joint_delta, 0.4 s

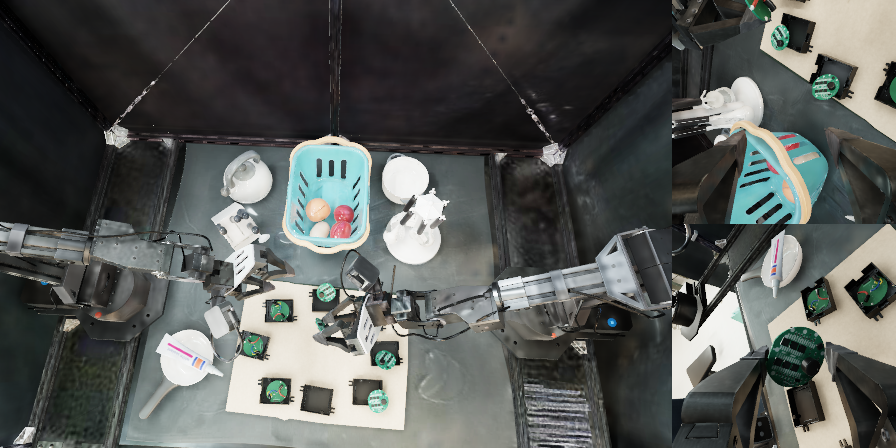R joints 9 -5 38 20 -5 30, -73 0 187, -12 87 -48, 69 -27 -67, 40. L joints 0 -22 45 4 20 71, 11 86 202, 1 -75 -66, -29 63 -72, 57. Camera -149 -20 959, 34 1 -94, 4 -100 1

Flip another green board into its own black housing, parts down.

R534513574571233379489 L486506602466229490501
